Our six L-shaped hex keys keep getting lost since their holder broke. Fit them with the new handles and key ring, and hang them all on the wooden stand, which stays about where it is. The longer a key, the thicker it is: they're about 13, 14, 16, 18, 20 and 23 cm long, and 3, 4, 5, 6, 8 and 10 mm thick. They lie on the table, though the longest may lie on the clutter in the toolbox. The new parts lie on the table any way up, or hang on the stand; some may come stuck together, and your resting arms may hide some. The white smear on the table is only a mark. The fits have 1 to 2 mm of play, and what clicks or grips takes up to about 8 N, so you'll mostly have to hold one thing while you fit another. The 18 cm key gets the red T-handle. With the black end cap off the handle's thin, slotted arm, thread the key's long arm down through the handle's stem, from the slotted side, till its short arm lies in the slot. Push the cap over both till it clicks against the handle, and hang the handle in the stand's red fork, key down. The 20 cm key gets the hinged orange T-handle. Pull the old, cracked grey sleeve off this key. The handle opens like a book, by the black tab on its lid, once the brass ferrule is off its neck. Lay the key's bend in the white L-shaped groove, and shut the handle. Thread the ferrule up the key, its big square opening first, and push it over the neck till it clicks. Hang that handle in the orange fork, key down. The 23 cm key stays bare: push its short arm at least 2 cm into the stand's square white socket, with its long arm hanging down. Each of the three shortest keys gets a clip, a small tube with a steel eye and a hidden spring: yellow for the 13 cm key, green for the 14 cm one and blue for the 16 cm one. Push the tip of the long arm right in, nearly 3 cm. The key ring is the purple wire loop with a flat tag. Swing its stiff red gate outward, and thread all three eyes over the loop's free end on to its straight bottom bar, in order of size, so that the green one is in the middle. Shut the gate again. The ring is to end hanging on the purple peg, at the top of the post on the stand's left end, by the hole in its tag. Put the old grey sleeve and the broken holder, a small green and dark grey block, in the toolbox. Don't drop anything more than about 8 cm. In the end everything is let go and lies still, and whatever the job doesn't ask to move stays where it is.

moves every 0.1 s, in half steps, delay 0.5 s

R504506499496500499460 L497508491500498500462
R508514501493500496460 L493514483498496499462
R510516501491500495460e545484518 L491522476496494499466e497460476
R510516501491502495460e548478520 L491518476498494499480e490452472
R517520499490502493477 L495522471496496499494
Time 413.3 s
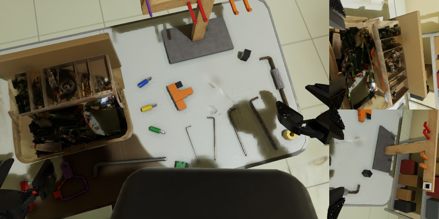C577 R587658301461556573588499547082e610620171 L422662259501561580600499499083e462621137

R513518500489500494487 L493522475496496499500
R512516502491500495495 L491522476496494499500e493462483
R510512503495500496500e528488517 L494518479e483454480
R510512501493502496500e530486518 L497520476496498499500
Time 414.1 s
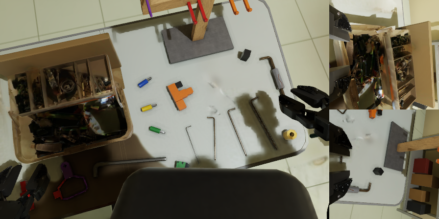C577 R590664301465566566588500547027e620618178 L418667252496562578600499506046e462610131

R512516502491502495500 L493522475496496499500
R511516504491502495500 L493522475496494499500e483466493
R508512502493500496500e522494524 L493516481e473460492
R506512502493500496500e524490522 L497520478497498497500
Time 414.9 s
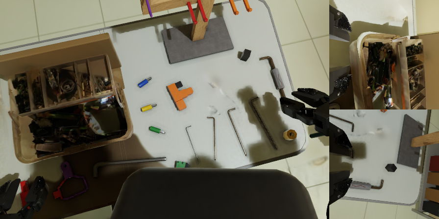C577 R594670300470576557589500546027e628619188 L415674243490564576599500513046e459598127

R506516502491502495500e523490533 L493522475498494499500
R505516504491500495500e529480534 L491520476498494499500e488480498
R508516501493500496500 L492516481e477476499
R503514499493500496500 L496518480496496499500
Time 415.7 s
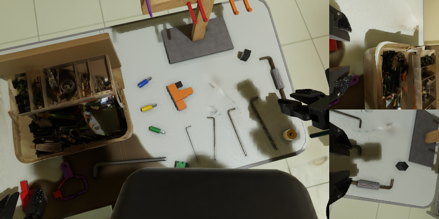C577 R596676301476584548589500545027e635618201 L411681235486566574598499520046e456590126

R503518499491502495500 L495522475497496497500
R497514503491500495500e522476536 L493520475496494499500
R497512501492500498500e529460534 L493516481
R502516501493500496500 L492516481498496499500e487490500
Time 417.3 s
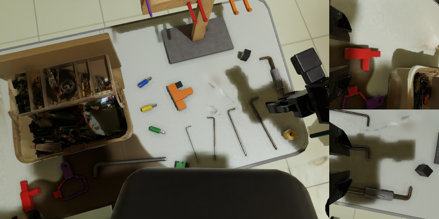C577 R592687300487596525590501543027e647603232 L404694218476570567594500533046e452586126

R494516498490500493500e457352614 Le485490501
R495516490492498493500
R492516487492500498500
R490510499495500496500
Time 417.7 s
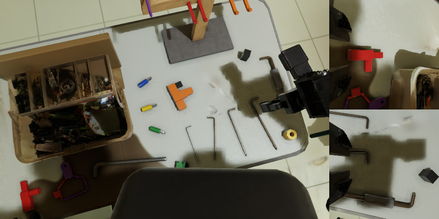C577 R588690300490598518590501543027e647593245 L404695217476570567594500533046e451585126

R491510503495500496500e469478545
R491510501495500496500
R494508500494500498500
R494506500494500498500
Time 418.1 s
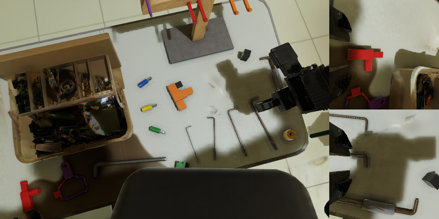C577 R586692300493599512591501542027e641572263 L404695217477570567594500533046e449585126

R493506502
R493506502497500497500
R494508500495500496500
R492508504494500498500
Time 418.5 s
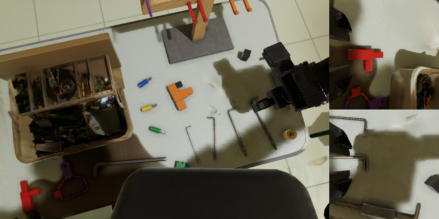C577 R584694300496600508591501542027e636569270 L404695217477571567594500533046e449584126

R491506501 Le491494501
R493506502497500497500 Le491494501
R492506499495500496500
R492506504
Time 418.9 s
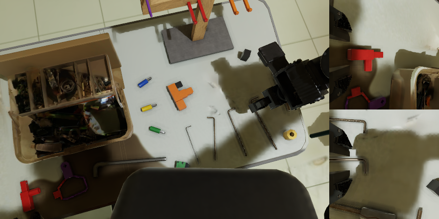C577 R583695300498600505591500542027e632567275 L404695217477571567594500533046e449584126

R497504503
hold
hold
hold
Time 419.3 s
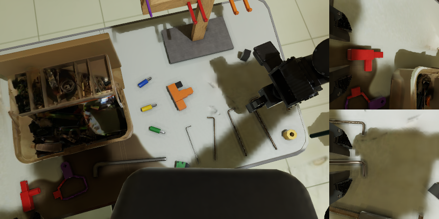C577 R581697300499600501591500542027e629567278 L404695217477571567594500533046e448584126

hold
L501504504
L499510508
L498510512
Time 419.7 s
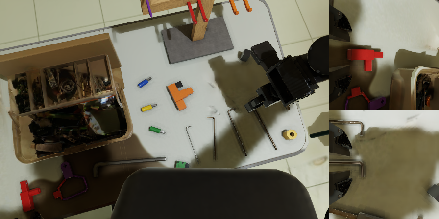C577 R581697300500600500591500542027e627567280 L404695217477571567594500533046e448584127

L498510512498502499500
L499508510
L499506510
L498506508
L498508508
L498508508
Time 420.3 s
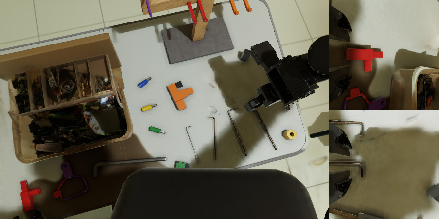C577 R581697300500600500591500542027e627567280 L404697218477571567594500533046e447585127

L498508508
L498508508
L498508508
L499506508
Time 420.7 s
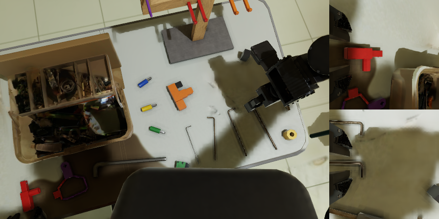C577 R581697300500600500591500542027e627567280 L404698220477571567594500533046e445587127

L498506506
L498506506
L498508508
L500506506
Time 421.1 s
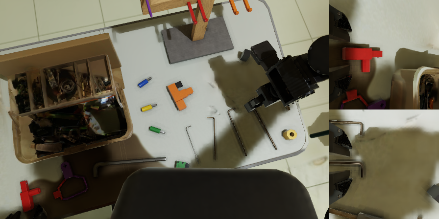C577 R581697300500600500591500542027e627567280 L403700221477571567594500533046e444589128

L499502504500500500460
L500500500500500500460
L500500500500500500464
L499500502500500500478
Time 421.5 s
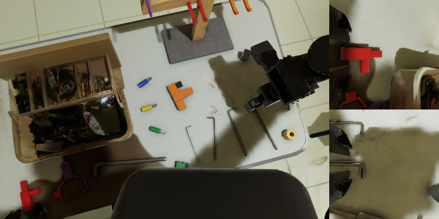C577 R581697300500600500591500542027e627567280 L403701222477571567594500533046e443590128

L499500502500500500477
L500500500500500500477
hold
hold
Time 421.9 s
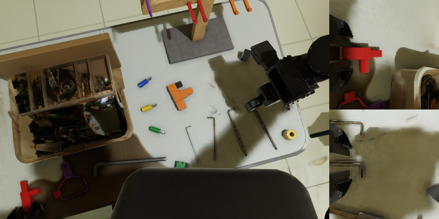C577 R581697300500600500591500542027e627567280 L403701223477571567594499533024e443591129

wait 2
R498506499498502499489
R498510499498502499489
R501512498500500500492
R503508499
R501508498
R501510498
R501510498
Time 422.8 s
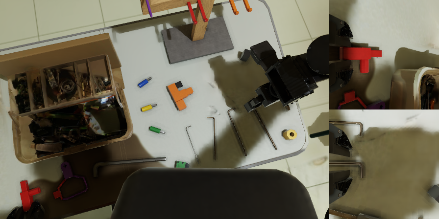C577 R581698300500600500591500541022e626567281 L403701223477571567594499533024e443591129

R502506501
R502506501
R500506500
R500508500
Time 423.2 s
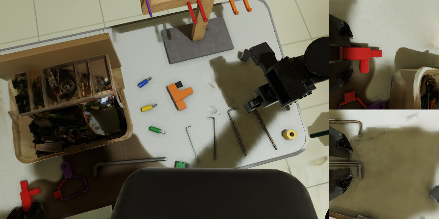C577 R581700300500600500591500541017e626568282 L403701223477571567594499533024e443591129

R499508502
R502508501
R500500500
R500500500
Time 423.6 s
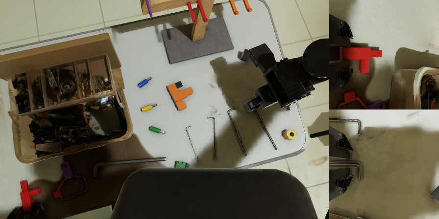C577 R581701300500600500591500541017e625569282 L403701223477571567594499533024e443591129

R500498500
hold
R502498501500500500483
R503500499500500500483
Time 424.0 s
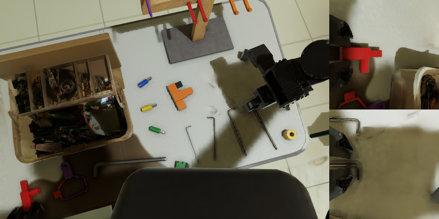C577 R580702300499600500591501541017e624569283 L403701223477571567594499533024e443591129

R501500498500500500489
R501500498500500500495
R501500498500500500494
R501500498500500500494
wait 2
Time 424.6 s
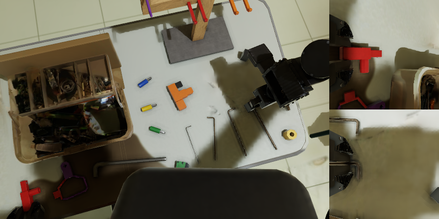C577 R580702300499600500591501541006e625569282 L403701223477571567594499533024e443591129

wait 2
R499472502 L501472503499502502490
R498444506502500501494 L503442503501502504490
R489448515506502506494 L505450506504506508490
R486466519510504509494 L508474502504508508490
R489476515510504507494 L509484505501510509490
R488476517510504507494 L512486508501510509490
R486476519510504509494 L512484508503510509490
R489480515508504507494 L511488506504508508490
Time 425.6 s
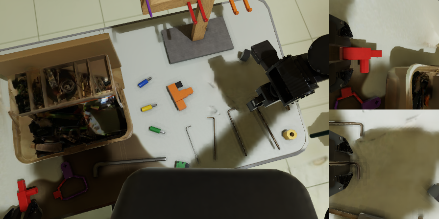C577 R580696301499600501591501541007e627567279 L404695223477570567595501531024e444586128

R491480516508504507494 L511490506504508508490
R488478517510504507494 L512488508504508508490
R488478519510504507494 L513488506504510508490
R485478520510504509494 L513486506503510509490
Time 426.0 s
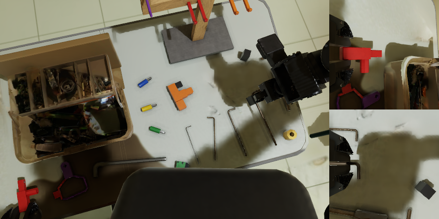C577 R578690304493599508592503538007e633566274 L405691224477568569597507524024e445584127

R487476521512506510494e525524466 L513488506503510509490
R489482515508504507494e519522473 L511492506503508505490
R488484511508502507494 L510492507503508505490
R488480519510504507494 L510490507503508509490
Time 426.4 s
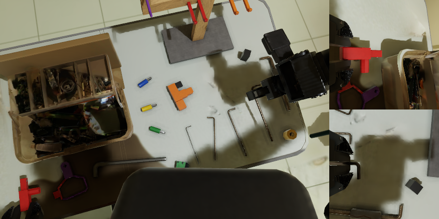C577 R576687307489598514593506536007e637568268 L407689225478565572597513518024e446583127

R486476519510504509494 L512486508503510509490
R487476521512504510494 L515486507503510509490
R486476519512504510494 L514486509503510509490
R489482513506504506494 L510490507505508506490
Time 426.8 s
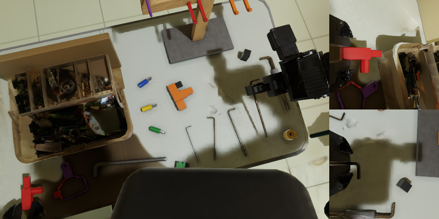C577 R574683310484596521594508533007e642572262 L409687226479563575598518512024e447582127

R489482513506504506494 L510490509505508506490
R488478519510504507494 L512490510503510509490
R486474519512504508494 L515486513503510509490
R485472520512504508494 L517486514503510509490
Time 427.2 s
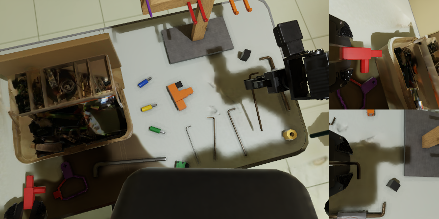C577 R572679314479593529594512531007e645578256 L411685227480561577597525506024e447581127

R485474520512504510494 L517486514503510509490
R489482513508504507494 L512490510503506505490
R490482512508504507494 L511488512505508506490
R489476515510504507494 L514486515503510509490
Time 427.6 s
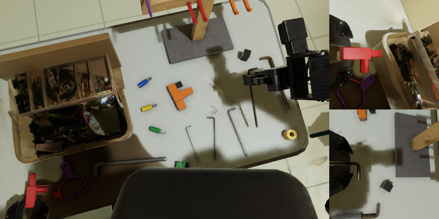C577 R570676317475590535595515529007e647584251 L413683228482558579595530500024e447581126

R486472517512504510494 L515486518503510509490
R486474517512504510494 L519486519505512510490
R485474514512504510494 L519486519505512510490
R491482510506504506494 L513490512503506505490
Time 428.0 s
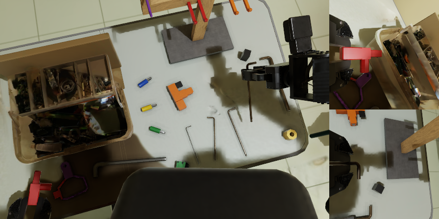C577 R567672319472586542595518527007e648590246 L416681230483556581593536495024e447581126

R489482507506504506494 L514488517503508505490
R488478511510504507494 L517488520504510508490
R486474512512504510494 L517484524505512510490
R486472512512504510494 L519484527505512510490
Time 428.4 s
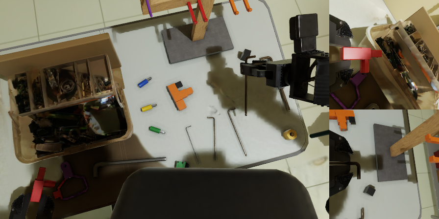C577 R565667323468581549594522525007e648595241 L419679233485553584590543488024e447581127

R486472512512506510494 L519484527505512510490
R484474510512506510494 L519486527503510509490
R487478506510504507494 L519486525503510509490
R486480504508504507494 L521484528504510508490
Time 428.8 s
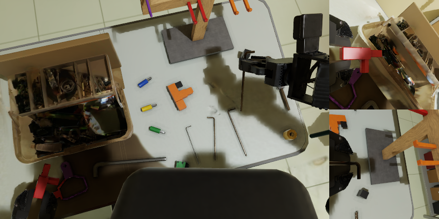C577 R563663325466576555594525524007e648599238 L421677235488551585586548484024e447581127

R486478506510504509494 L519486527504510508490
R487476506510504509494 L521486528504510508490e500514500
R488480505508504509494 L517488524504508508490e502514501
R489478503508504507494 L517486526504508508490
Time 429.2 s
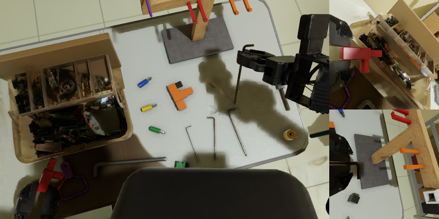C577 R560658327463569562593529523007e647603234 L425674240491549587581554478024e446582127

R487478502510502507494 L517488526504510508490
R487478502510504507494 L521486528504510508490
R487480502508504509494 L521488528504510508490
R487478502508504509494 L523486528504510508490
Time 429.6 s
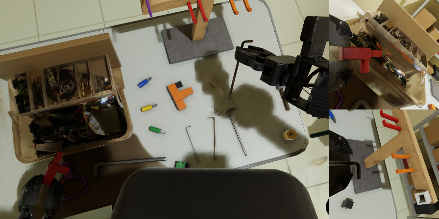C577 R558654328462563568592533522007e646607231 L428672244494547588576559474024e445583127

R486476504510504509494 L521488528504510508490
R489486501506502506494 L513490519503506505490
R490486499507502504494 L513490519503506505490
R489478501508502507494 L518490523504508508490
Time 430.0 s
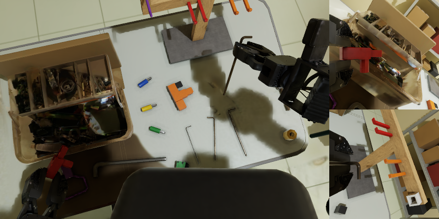C577 R555650329461556573591536521007e645610228 L431670249496545589571564471024e444585128

R485476500508502509494 L523488528506510508490
R487476500510504507494e485526482 L521488528504510508490
R485476500510504507494e483528482 L519486527504510508490
R485478500508504509494 L521486528504510508490
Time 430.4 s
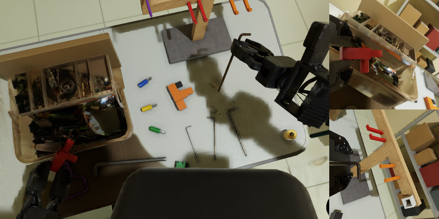C577 R553646329460550577590539521007e643613225 L433669253498544590566568468024e442587128

R487476500510504509494 L521488526504510508490
R488476498510504509494 L521488528504510508490
R484476497508504509494 L521488528503510509490
R484476497508504507494 L521486528503510509490
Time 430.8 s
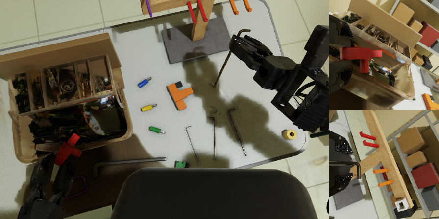C577 R551642330460543581588542521007e641617222 L437667257501542591559573466024e440589129

R486474498510504507494 L521486526504512508490
R488478498510504509494 L521488526504510508490
R486478498510502509494 L519490527504510508490e491524510
R484476497510502509494 L521488528506510508490
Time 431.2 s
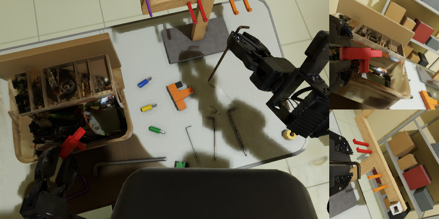C577 R549638330461535585586545521007e638621219 L440665262504541591552577463024e437592131

R484474497510504509494 L521486528506510508490
R484474497510504509494 L521488526504510508490
R486476498510504509494 L521488528504510508490
R488478498508504507494 L519490525504510508490
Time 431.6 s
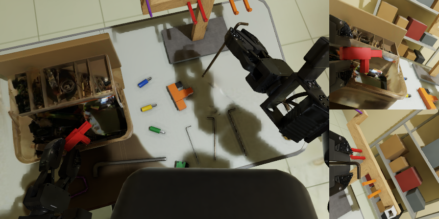C577 R547633329462527588585548522007e635625217 L443663267508540591545581461024e434595133

R486478498508502507494 L522488524504510508490
R486476498510504509494 L522488524503510509490
R486476498510504509494 L523488526503510509490
R484478497508502509494e483516501 L523488526503510509490
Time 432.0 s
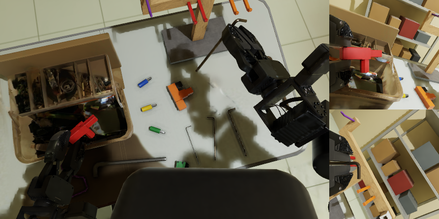C577 R544628329463519591583552523007e631630215 L446662272511538592537584461024e432599135

R485478500508504509494e484514503 L523488526506510508490
R487480500508504507494 L522490524504510508490e493526517
R488492498506502506494 L522492524503510509490e495526517
R489500496 L524490524504508508490
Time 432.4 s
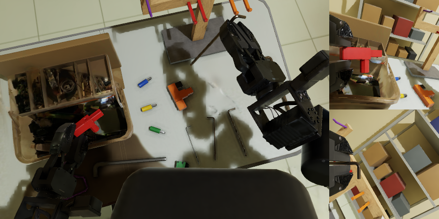C577 R542623329465511593581554524007e627634213 L449660276514538592529587460024e428603138

R490506497501500503494 L524492522504508508490
R490504499504502501494 L526490523503510509490
R490504499 L526490523503510509490
R488504498501500503494 L526488525504510508490
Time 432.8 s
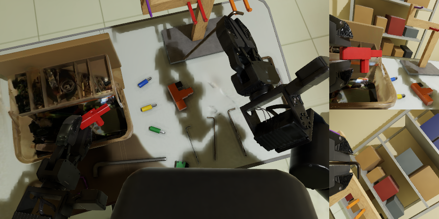C577 R539619328467503594578557525007e623637213 L453659281518537591520589460024e425607142

R494502500 L518492516503506505490
L518494516504506508490
L524494518504508508490
L527492521504508508490
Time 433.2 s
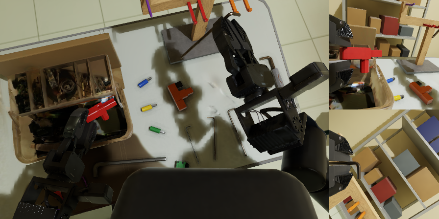C577 R537620328468501595578558525007e620639212 L457658285520537591512591460024e423611146

L525494521503508509490e502528521
Re510496509 L527494519503508509490e503530522
Re511494512 L525492521503508509490
L522492517502506507490
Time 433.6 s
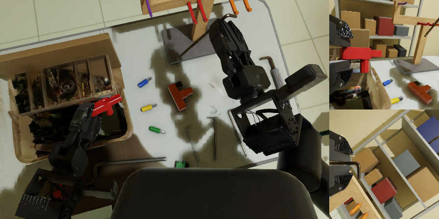C577 R536620327468500595577558526007e619640211 L461657288522536590506592462024e421615150

L522494517502506507490
L526494519502506507490
L527494519504508508490
L527494519504508508490
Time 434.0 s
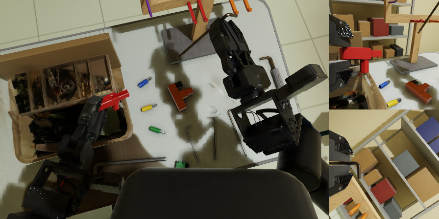C577 R536620328468500595577558526007e619640212 L465656292524536590497593463024e421620155

L527496519503508509490
L527492519503506509490
L528494517504506508490
L530494518504508508490
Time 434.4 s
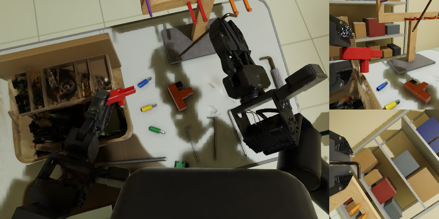C577 R536620328468500595577558526007e620639212 L469655295526537589491593464024e420624159

Re510496509 L528496517501508509490
Re509494511 L528494517501506509490
L530494518504506508490e518528523
L531494516504506508490
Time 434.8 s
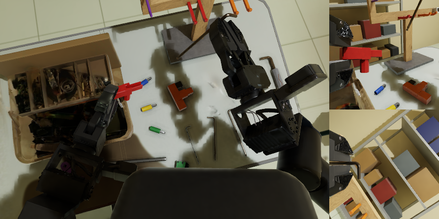C577 R536620327468500595577558526007e620639213 L474654299527537589483593466024e421629164

L529496515503506509490
L530496518503508509490
L523496514503506505490
L521494513503504505490
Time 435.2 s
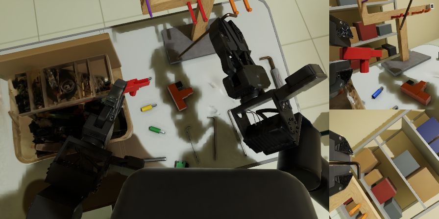C577 R536620328468500595577558526007e621639214 L479654302528538588476592468024e423634169

L527496513501506509490
L531496516501506509490
Re508496509 L530496518504506508490
Re510494509 L531496516504506508490
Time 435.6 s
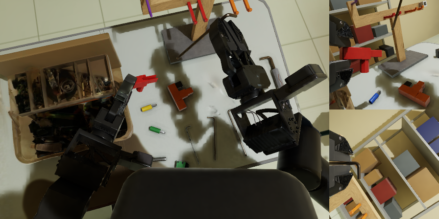C577 R536620327468500595577558526007e621639214 L484654305529538588469591471024e426638174

L529496515501506509490
L529494515501506509490
L523494514502506507490
L522496511503506505490
